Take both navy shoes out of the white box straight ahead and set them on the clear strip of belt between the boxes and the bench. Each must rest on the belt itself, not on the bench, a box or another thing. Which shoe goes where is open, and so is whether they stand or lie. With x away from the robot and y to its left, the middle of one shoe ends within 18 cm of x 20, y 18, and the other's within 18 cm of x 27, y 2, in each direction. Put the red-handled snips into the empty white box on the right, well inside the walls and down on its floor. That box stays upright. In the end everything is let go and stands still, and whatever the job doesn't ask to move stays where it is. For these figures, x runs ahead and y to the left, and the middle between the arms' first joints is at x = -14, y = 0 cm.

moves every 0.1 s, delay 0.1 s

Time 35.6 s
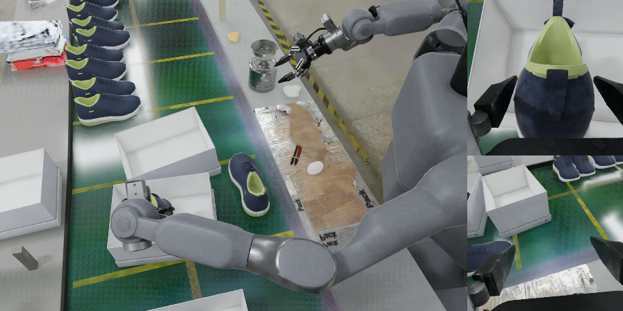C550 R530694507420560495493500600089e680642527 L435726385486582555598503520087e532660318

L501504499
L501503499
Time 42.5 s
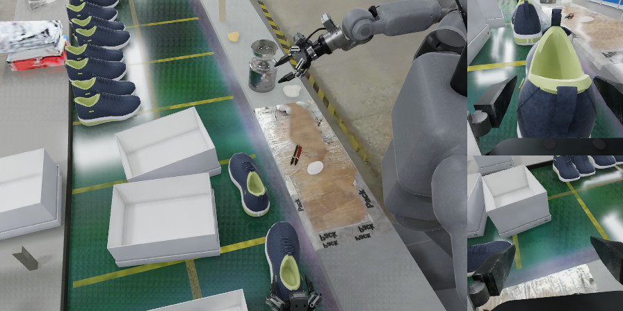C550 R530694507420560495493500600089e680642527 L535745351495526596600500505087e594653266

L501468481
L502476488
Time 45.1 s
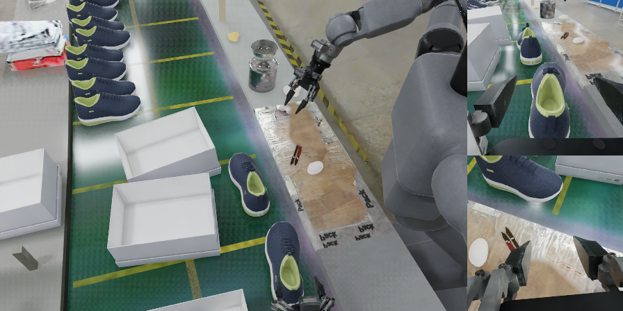C550 R546720489456582464431494572052e665635536 L535720340495527596600501505087e599631265

R520537473508473490500e456512515
R515530476507477492500
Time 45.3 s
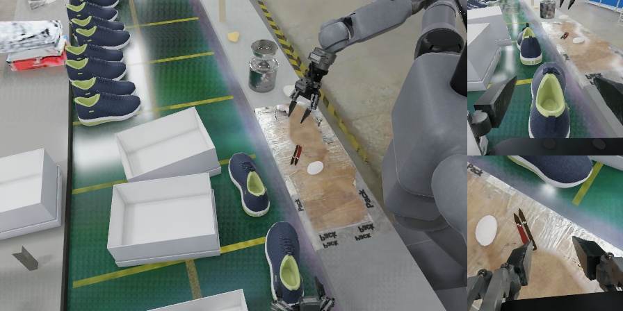C550 R551728484470588462418496557050e657637539 L535720340495527596600501505087e599631265

R512525480506481494500
R510518487504488495500
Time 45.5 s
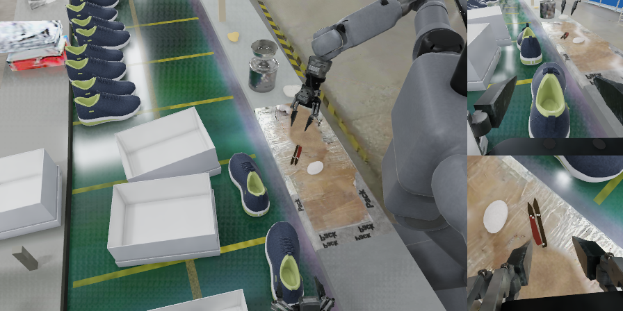C550 R553734479480591463410497543050e649638541 L535720340495527596600501505087e599631265

R508512491502492496500
R503506497501496498500
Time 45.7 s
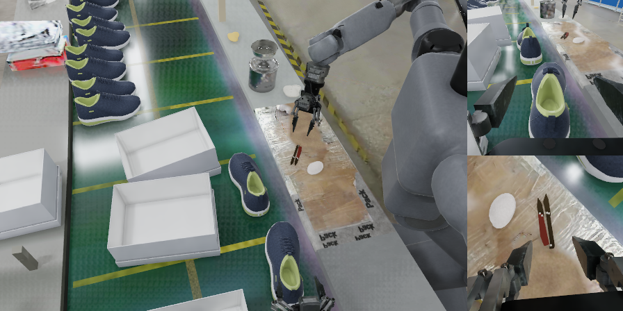C550 R555737477485592464407499536050e644639542 L535720340495527596600501505087e599631265

R501502499
hold
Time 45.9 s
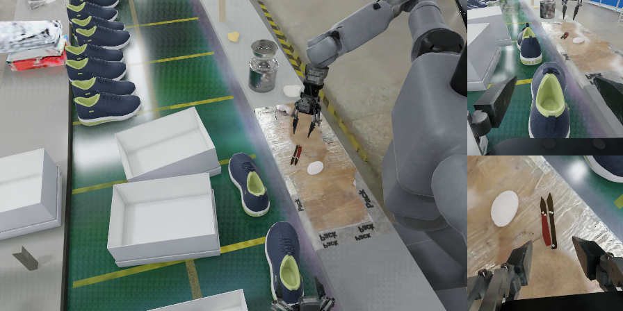C550 R556738476487593464406500534050e642639542 L535720340495527596600501505087e599631265

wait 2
R499508497
R499515494
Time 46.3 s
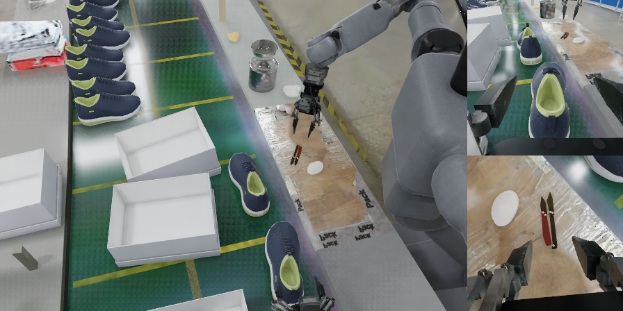C550 R555738476487593465406500534050e642639542 L535720340495527596600501505087e599631265

R499525490
R499531487499501500500
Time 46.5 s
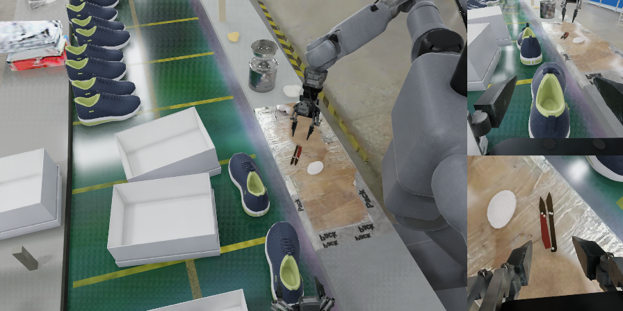C550 R555742475487593465406499534050e639639543 L535720340495527596600501505087e599631265

R500531487
R501528489e475498501
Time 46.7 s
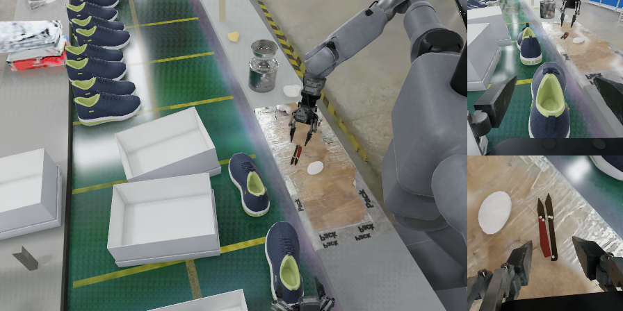C550 R554748472486592464406499534050e635640543 L535720340495527596600501505087e599631265

R500521492e477496501
R499515496
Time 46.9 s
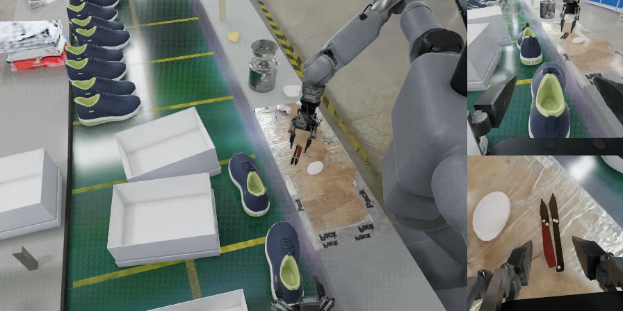C550 R554753470486592464406500535050e631640543 L535720340495527596600501505087e599631265

R499507498501500500460
R500502499500500500460
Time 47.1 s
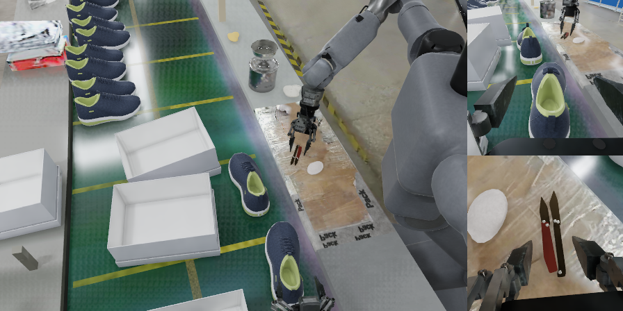C550 R554755469486592464406500534045e628640543 L535720340495527596600501505087e599631265

R500501500500500500460
R500501500500500500478
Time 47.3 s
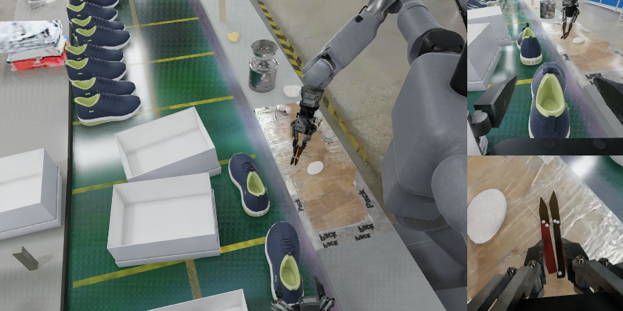C550 R554756469486592464406499534019e627640543 L535720340495527596600501505087e599631265

R501501500500500500484
R501500500500500500484
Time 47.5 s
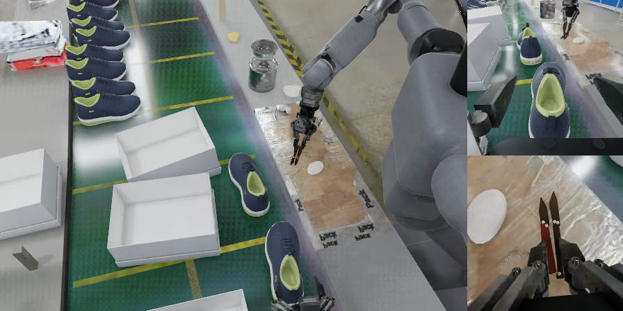C550 R554756469486592464406499534017e628640543 L535720340495527596600501505087e599631265

R501500500500500500484
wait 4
R500492500
R500484500
R488468501500503501490
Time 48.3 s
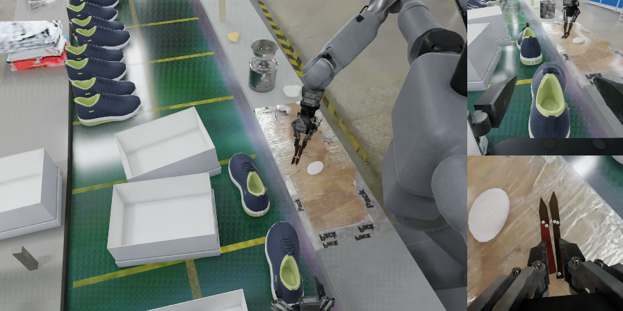C550 R555754469487592464406500534017e629640543 L535720340495527596600501505087e599631265

R477456503500505501490
R455457507499510503490
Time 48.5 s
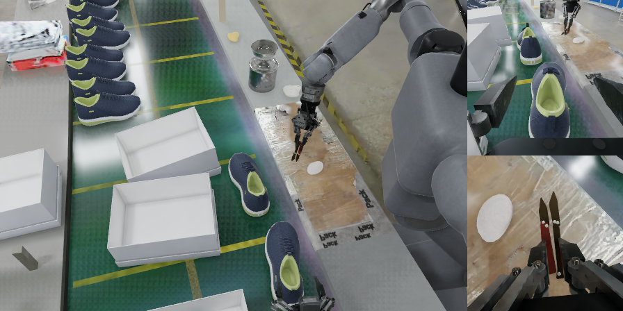C550 R553748470487593465407501537017e630639543 L535720340495527596600501505087e599631265

R439463511499515503490
R430469515500517503490
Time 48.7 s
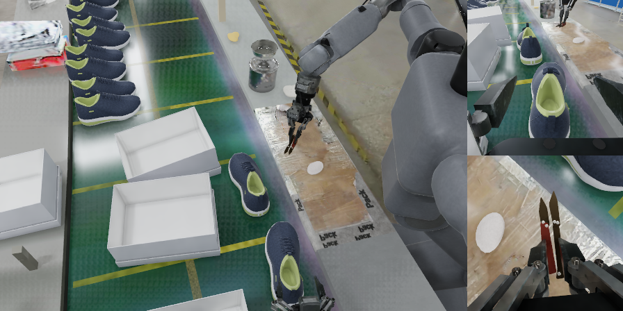C550 R545741471484592465411501545017e629638543 L535720340495527596600501505087e599631265

R427469515499518504490
R426471513499519503490
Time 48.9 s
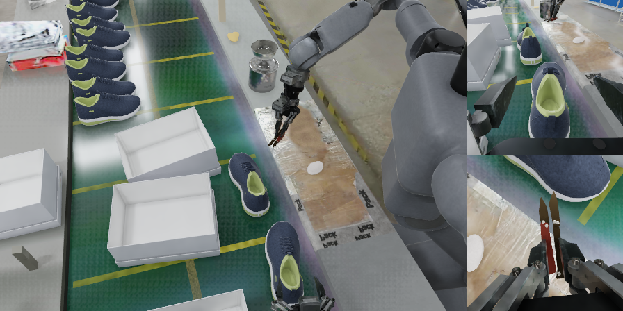C550 R531735473478591466417501556017e622636542 L535720340495527596600501505087e599631265

R427474514501519502490e447456486
R426477510502518503490
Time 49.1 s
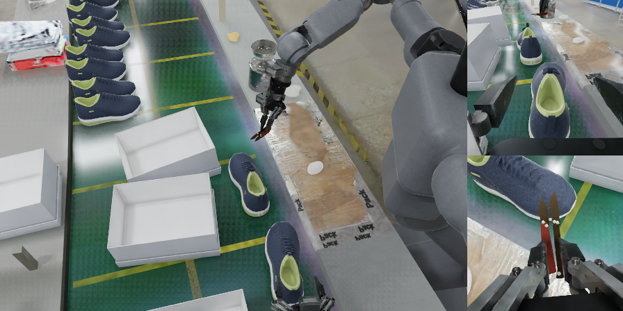C550 R517730475472591468427502568017e612630541 L535720340495527596600501505087e599631265

R426479504501518503490
R427483497500519502490e444477473
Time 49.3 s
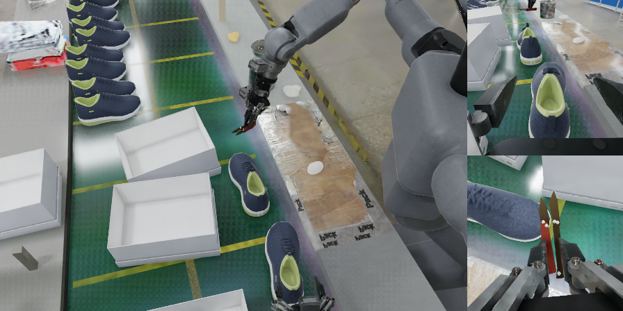C550 R503726476467590472437501578017e602623537 L535720340495527596600501505087e599631265

R426484494501519503490e443481468
R426487490501519503490
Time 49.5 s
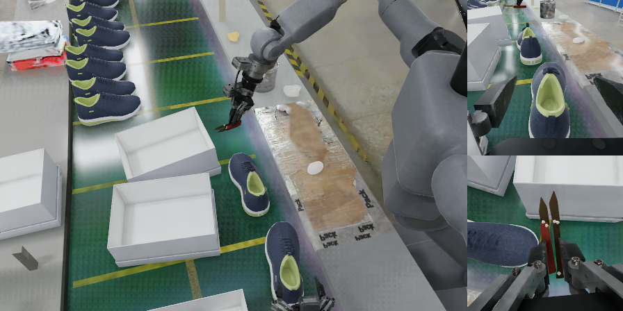C550 R489723475462590477449501586017e591619531 L535720340495527596600501505087e599631265

R426489485500519502490
R427491481500519503490
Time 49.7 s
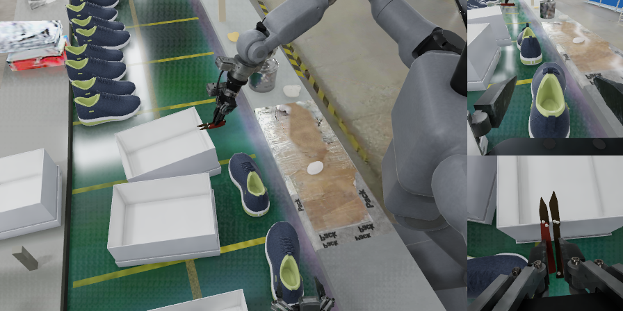C550 R475721473458589483462500593017e580618524 L535720340495527596600501505087e599631265

R427491479500519503490e445495445
R437493478499516502490e452494444
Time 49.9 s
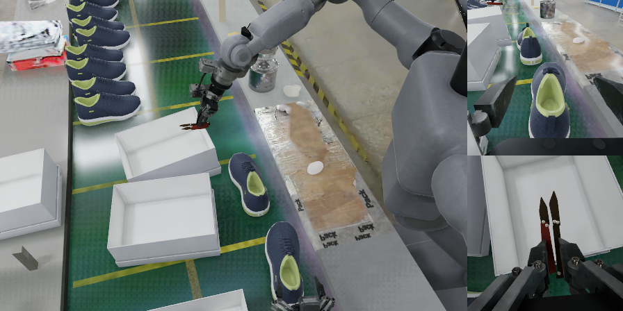C550 R461720469455589489476500597017e570618515 L535720340495527596600501505087e599631265

R443493485502514503490
R459495490501510502490
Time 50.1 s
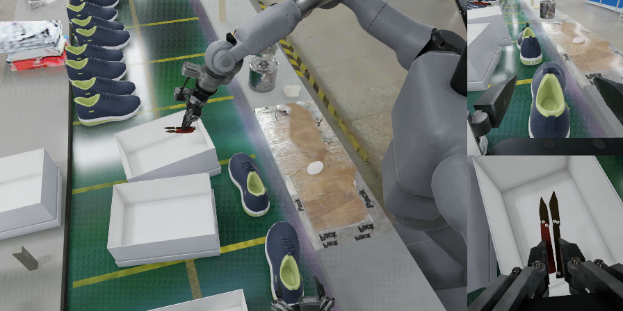C550 R449719465453588494487500599017e561618505 L535720340495527596600501505087e599631265

R475498489500505501490
R487497495500503501490e492496485
